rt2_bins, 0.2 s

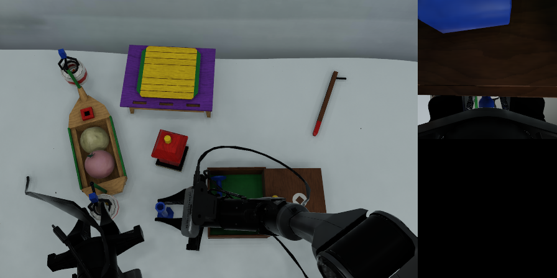R 284 114 61, 3 94 -34, -100 3 0, 30. L 254 215 170, 82 31 -49, 37 -93 1, 25. Camera 163 18 791, 36 2 -93, 6 -100 0

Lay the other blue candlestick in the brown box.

0 128 128 128 128 128 128 187 128 128 128 128 128 128 188
